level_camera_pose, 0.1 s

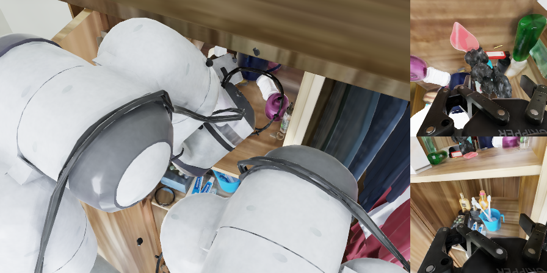R 70 903 408, 1 29 96, 98 18 -7, 88. L 5 741 674, 9 74 67, -94 -15 30, 88. Camera 835, 0 82 57, 100 0 0
R518726352501529596598518493088 L501685419509574567406485530088

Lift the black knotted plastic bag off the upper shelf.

L502686421510574567406485530088
